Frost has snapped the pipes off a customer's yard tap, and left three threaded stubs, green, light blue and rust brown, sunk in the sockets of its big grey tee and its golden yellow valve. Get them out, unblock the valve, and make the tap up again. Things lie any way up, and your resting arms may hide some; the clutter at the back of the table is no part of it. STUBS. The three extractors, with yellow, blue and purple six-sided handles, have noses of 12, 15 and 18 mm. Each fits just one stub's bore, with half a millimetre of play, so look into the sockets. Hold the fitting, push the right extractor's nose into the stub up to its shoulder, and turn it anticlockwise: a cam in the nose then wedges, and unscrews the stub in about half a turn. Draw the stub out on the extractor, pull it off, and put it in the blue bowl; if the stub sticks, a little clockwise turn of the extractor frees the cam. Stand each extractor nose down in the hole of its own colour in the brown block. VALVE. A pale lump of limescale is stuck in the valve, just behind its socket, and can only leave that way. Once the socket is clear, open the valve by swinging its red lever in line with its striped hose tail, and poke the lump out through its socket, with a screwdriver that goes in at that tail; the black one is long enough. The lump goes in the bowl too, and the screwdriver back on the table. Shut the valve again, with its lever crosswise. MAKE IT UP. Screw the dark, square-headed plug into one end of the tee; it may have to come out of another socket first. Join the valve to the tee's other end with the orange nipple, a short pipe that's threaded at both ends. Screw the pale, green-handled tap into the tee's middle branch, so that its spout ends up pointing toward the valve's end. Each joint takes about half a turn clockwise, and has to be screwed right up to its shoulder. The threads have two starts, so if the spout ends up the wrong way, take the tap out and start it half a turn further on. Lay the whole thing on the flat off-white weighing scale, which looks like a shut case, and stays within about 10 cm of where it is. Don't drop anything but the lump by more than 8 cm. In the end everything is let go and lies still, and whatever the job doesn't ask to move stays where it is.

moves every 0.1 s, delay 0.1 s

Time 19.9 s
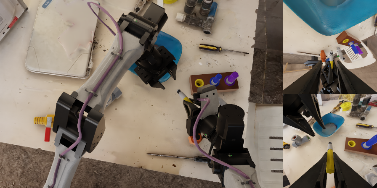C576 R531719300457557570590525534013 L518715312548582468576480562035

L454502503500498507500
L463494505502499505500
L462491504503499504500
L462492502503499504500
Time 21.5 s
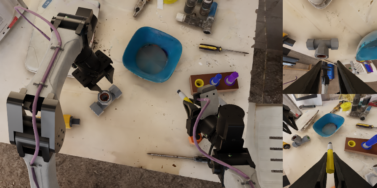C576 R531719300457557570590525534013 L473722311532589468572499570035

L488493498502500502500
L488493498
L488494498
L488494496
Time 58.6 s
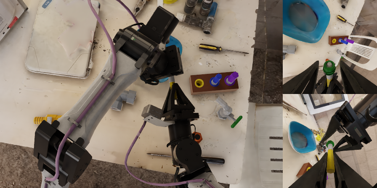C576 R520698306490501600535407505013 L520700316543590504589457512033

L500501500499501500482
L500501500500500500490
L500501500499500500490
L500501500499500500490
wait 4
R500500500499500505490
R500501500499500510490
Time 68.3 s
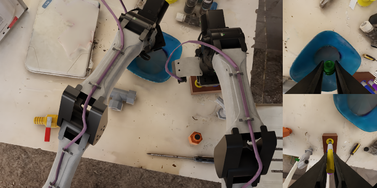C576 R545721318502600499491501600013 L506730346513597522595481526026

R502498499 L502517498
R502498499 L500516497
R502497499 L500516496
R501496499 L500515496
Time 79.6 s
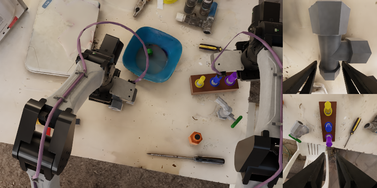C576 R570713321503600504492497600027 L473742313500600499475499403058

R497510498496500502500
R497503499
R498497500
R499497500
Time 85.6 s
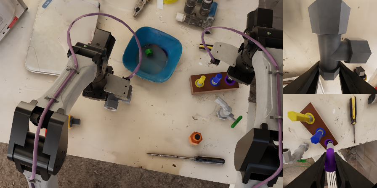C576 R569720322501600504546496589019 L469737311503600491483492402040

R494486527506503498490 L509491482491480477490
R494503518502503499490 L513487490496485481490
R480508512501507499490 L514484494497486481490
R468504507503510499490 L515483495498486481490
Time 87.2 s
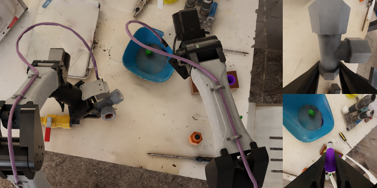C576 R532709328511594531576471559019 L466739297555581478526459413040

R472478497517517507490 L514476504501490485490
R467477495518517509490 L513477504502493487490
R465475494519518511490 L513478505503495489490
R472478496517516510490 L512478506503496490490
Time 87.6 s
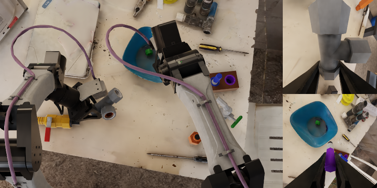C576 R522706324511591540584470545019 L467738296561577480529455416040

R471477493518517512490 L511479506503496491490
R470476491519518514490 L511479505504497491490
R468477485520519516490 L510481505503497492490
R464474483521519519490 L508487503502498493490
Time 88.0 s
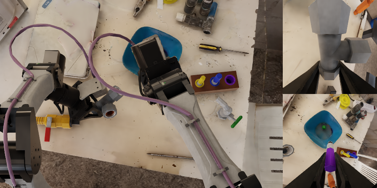C576 R510704317508586550593475528019 L468735298564575484529456415040

R475476493518516516490 L505494501500499495490
R477476492518516518490 L503498499499499497490
R477477489518517519490
R476479480518518522490
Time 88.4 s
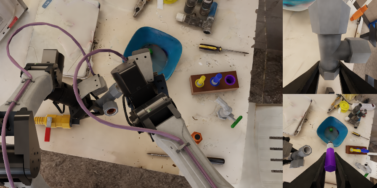C576 R502702310504581559598486513019 L470733298568572485528455415040

R471476477518517525490
R473475479518517527490
R478475481517518527490
R481477481516518528490
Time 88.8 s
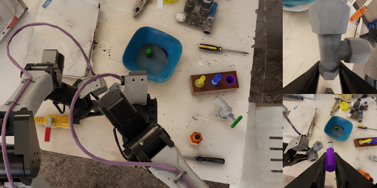C576 R494700300497575566600502502019 L470733298568572485528455415040

R482478479515517529490
R484480478513516531490
R486479477513516532490
R488480479512515532490
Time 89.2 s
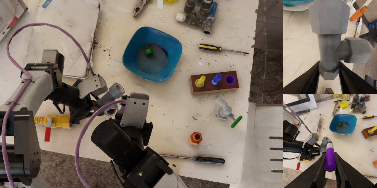C576 R489699289489567573596525491019 L470733298568572485528455415040

R489480479511515531490
R491482480509514532490
R492482478508514533490
R495487479507513532490
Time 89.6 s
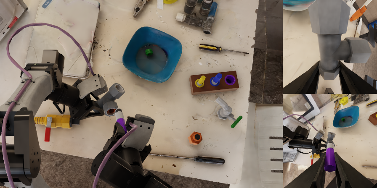C576 R486698279480560578586549484019 L470733298568572485528455415040

R495490481506512532490
R496502490506511526490
R496510498506509520490
R496512503506507515490
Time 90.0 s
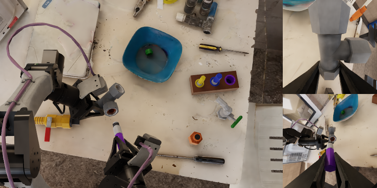C576 R485702271473553580571568479019 L470733298568572485528455415040

R495506505505506511490
R494503507505504509490
R493501509505504508490
R496504509505504506490
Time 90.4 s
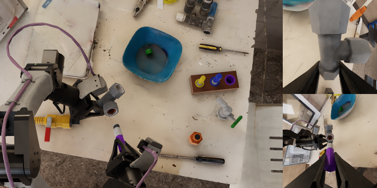C576 R485707271472550582565573477019 L470733298568572485528455415040

R497504508504503505490
R498502508504503505490
R498500508504503505490
R497500509504503504490
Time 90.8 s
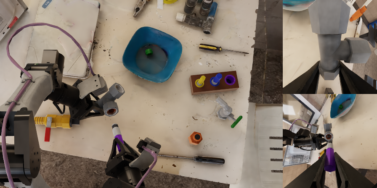C576 R484711272471549582563574478019 L470733298568572485528455415040

R497500511503503504490
R497499511503503504490
R498497509503502504490
R497495506503502504490
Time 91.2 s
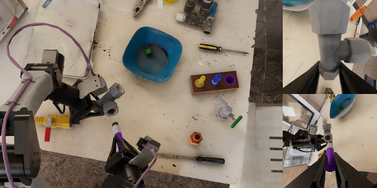C576 R484712274472549583562575477019 L470733298568572485528455415040

R497495505503501503490
R498496504502501503490
R498497504502501502490
R499497503
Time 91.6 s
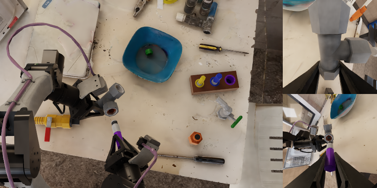C576 R483712274472547583560576477019 L470733298568572485528455415040

R499498502
R500498502
hold
hold
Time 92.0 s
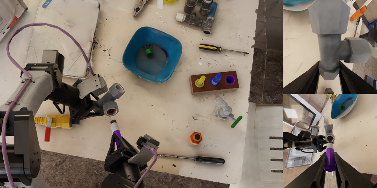C576 R483711275471546584559577478019 L470733298568572485528455415040

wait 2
R500501503
R500502505500501501490
R499503508
R497502508500500503490
R496501507500499503490
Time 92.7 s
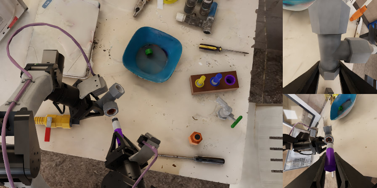C576 R484713277474546585559577476019 L470733298568572485529455415040

R494501506500498504490
R493502505499498504490
R492503504499497504490
R493502502499497503490
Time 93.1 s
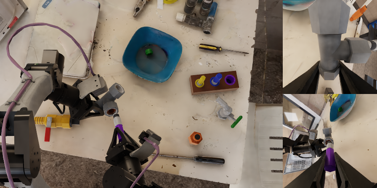C576 R484714279474545585557579476019 L470733298568572485529455415040

R492500502499497503490
R493500500499497503490
R493500500499497502490
R493499499499497502490
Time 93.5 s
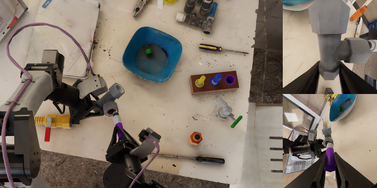C576 R484714280473545585556579476019 L470733298568572485529455415040

R494499499499497502490
R494499499499497502490
R494499499499497502490
R495499498499497501490
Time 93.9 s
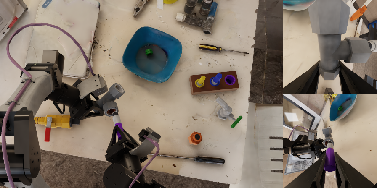C576 R483714280473545585555580476019 L470733298568572485529455415040

R496499499
R497499500
R498498500
R499498500
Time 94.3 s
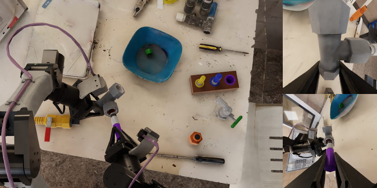C576 R482714280470546584555580476019 L470733298568572485529455415040

R499498501
hold
hold
hold
hold
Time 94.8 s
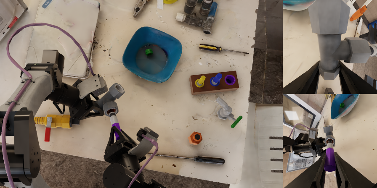C576 R482714280470545584555580477019 L470733298568572485529455415040

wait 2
R501501501
R500501502
R499502504500501501490
R498502505
R497503505
R496501506
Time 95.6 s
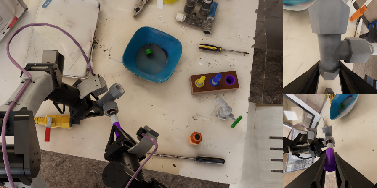C576 R482715281471546584556579476019 L470733298568572485529455415040

R495499506499501505490
R496499506499502507490
R496499506496505514490
R495500507495508519490
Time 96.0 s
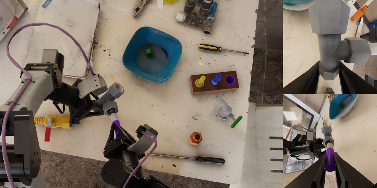C576 R482716282472547584554580474019 L469733298567573485529456415040

R495500508493511523490 L501499498
R495500508492512525490 L502498497
R496501508492513526490 L502497496
R496501508491514527490 L503497495
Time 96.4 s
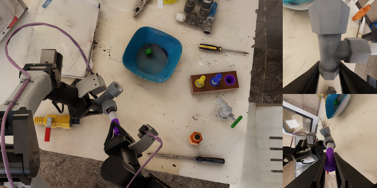C576 R481716284471547584537586465019 L468734299567573487531457415040

R496502508491513527490 L503497495
R497502509491513526490 L504496494497501498490
R500504507492511521490 L504497497
R500503505494510517490 L502498502
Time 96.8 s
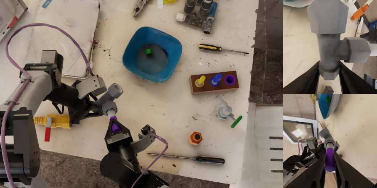C576 R480717285470546583512589455019 L469733297567573484530454417040

R500502504496507512490 L501499504
R500502504498505508490 L501499504
R501502504499503505490 L501499503
R501502503499502504490 L501499503
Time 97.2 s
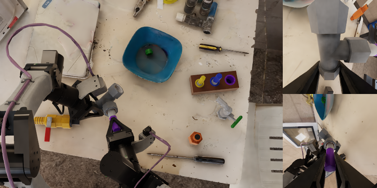C576 R480717286470546583501588452019 L469733297567573484530454416040

R501502503500502503490 L501499502
R501502503500502503490 L501499502
R500501502 L501499502
R500501501
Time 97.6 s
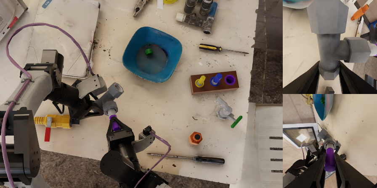C576 R480717287470546584498588452019 L469733298567573485530455416040

L501498499
L501498499
L501499498
L501499498
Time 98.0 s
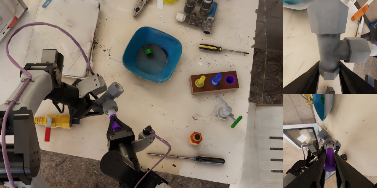C576 R480717287470545584497588452019 L469733298567573485530456415040

L501499498
R501501499505492485490 L500498498499502502490
R501501499510485471490 L499497498498503505490
R501501498515478459490 L498497498497504507490
R502503497517475451490 L497498497495505510490
R502505496517472447490 L496500495494506512490
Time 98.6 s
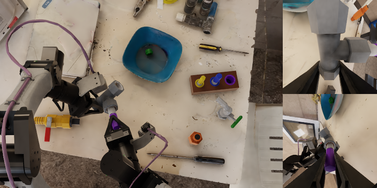C576 R480716288471543585521590461019 L469732300566574484529456415040

R501506494517471445490 L494501494494506513490
R501506493517470444490 L493502492493506514490
R500506493517470443490 L492502491493506515490
R500506492518469443490 L493502491493506515490
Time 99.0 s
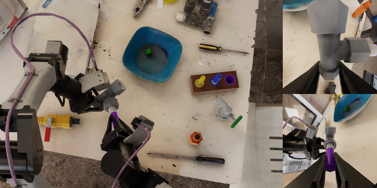C576 R480716288472543586567572486019 L469731301559578480528457414040

R500506492518469443490 L492502490492506515490
R500505492518469444490 L492501490492505515490
R500504492518469444490 L491500490491505516490
R500503492518469445490 L492500490492504514490
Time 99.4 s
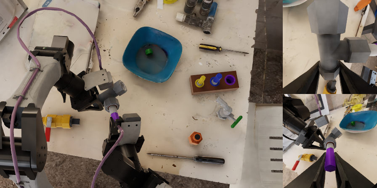C576 R481716288473543586595529515019 L469731301551582475526458413040

R499502492517469445490 L492500490493502512490
R499502492517469445490 L492501489494501510490
R499501492517469445490 L493501490494500509490
R499501492517469446490 L493500490494500508490
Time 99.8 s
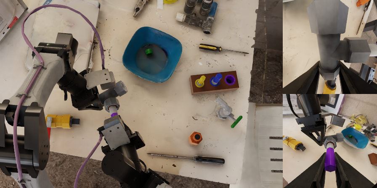C576 R481717287473543586588476540019 L468731301546585473527458413040

R499500492518469446490 L494500490495501507490
R499500492518469446490 L495500490495501506490
R500500492518469446490 L496501491496500504490
R500499493518470446490 L497500493496500503490
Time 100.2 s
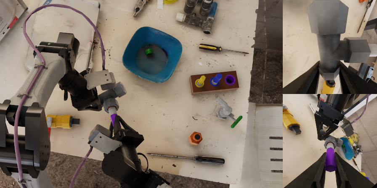C576 R481717287472544586551431552019 L467731300541586471529458414040

R500498493518470446490 L498499494497500501490
R500498494518470446490 L499499495
R501498494518470446490 L500500496
R501498494518471447490 L501500497
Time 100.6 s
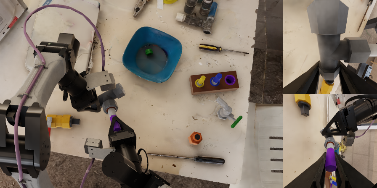C576 R481717286471544585497411545019 L466731300540587470530457415040

R501499494518471447490 L501500497
R501499494518471447490 L501500497
R501499494518470446490 L501500497
R501498493513478460490 L501500498
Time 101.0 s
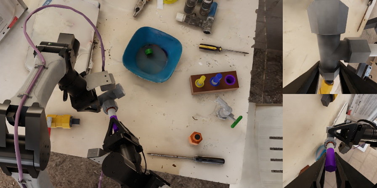C576 R481717286471544585445420523019 L466731299540587470530456415040

R502498492508485474490 L501500498
R502498491504491485490
R503498491502494491490
R504497490501496494490
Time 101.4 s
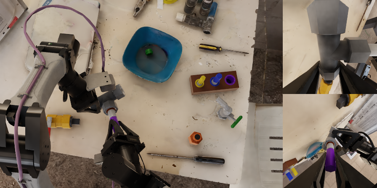C576 R481716285471544585424435507019 L466730298539586468530455416040

R504497489500497495490 L501501502
R505496488500497496490 L500501503
R505495489500498497490 L500502505
R507494488500498497490 L499502506503500500490
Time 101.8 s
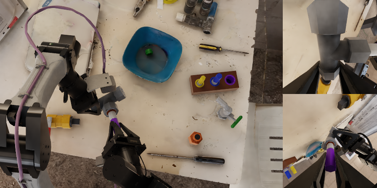C576 R482715284470545584422437506019 L467730297540585466529453417040

R507494487501499496490 L498503508504500501490
R506495488501499497490 L497503509504500501490
R506495488501499497490 L496504511505499502490
R507494487501499497490 L496504513506499502490
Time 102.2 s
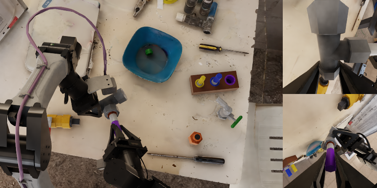C576 R482715282470545584422438505019 L468729295541584464528451417040

R507494488501499497490 L496504512505499502490
R507494487501499496490 L496504511505499502490
R507495488500499496490 L497503508504499502490
R507496489500499496490 L497502506502499502490
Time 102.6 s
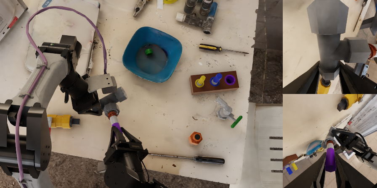C576 R483713280470545584421439504019 L468730297541585467527454416040

R506497491500499497490 L497501504
R505498492500499497490 L497500502
R505499493 L498500501
R505498493 L498500501
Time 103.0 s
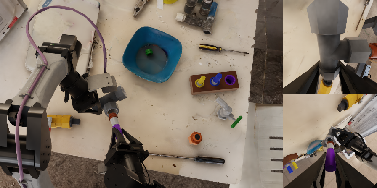C576 R483713279470545584421439505019 L467731298540586468528455415040

R504498493 L499499501
R503498495
R502499497
R502501499
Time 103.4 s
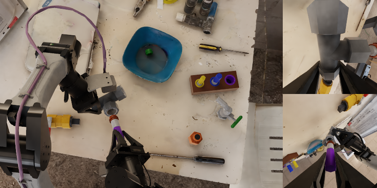C576 R484712278470545584420440504019 L467731298540586468529455415040

hold
hold
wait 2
R499484501 L498502500502501505490
R498469501500500501490 L496505500505501510490
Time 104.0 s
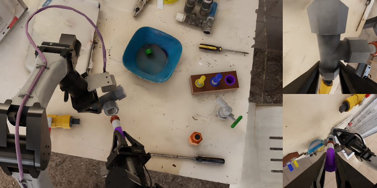C576 R485713277471546584419442504019 L467731298539586468529455415040

R496468502 L497505500505501510490
R496462506501503505490 L496505501509501513490
R501466507500505506490 L495504502512501516490
R508477514499510510490 L493501505517500520490
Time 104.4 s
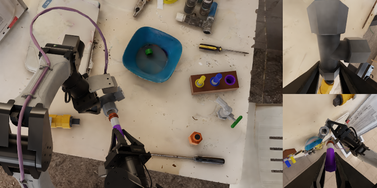C576 R485703278471544585420440504019 L465734298529591471534462414040

R512483521499514516490 L491499510520500522490
R515492526499517520490 L490499515522498522490
R516494529500518523490 L489500518523496521490
R515497528501518525490 L491505517520496516490
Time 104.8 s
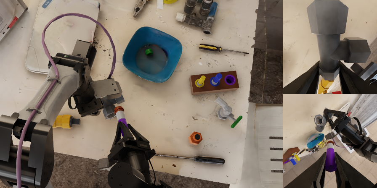C576 R489699282475542587429431513019 L464734298512598482538479410040

R515501527502517524490 L493510516517496512490
R517503526502517525490 L495514515513497508490
R519501526503518526490 L497516514511499505490
R521498526504518528490 L499513512509500503490
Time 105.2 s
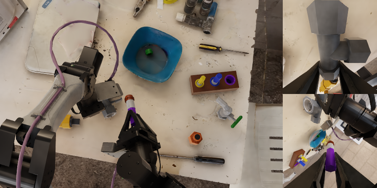C576 R495700289483537591447419523019 L462738300501600492542492410040

R522497525505518528490 L500513510507500502490
R523497524506518528490 L501510507506500502490
R524498523507517529490 L501508506505500502490
R525498521507516528490 L500505505504500502490
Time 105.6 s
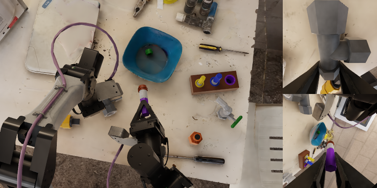C576 R503701295493531595470409527019 L462740301501600495542496410040

R525497520508516528490 L500504505504500502490
R526495519509515528490 L501504504504501502490
R527495518510515528490 L501504505504501502490
R527501516510514527490 L500503504504500501490
